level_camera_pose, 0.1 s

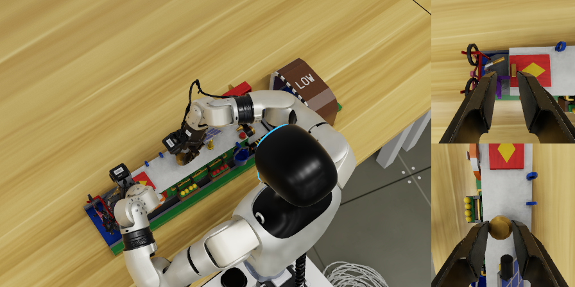R -83 1409 709, -33 92 -22, -58 -1 82, 28. L -213 1404 618, -34 81 48, 82 1 57, 24. Camera 1554, 0 88 47, 100 0 0
R479852427467592478442499582028 L447851405466581548582501557024

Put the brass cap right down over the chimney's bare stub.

R478853428468592478442499582017 L447851405466581548582501557023
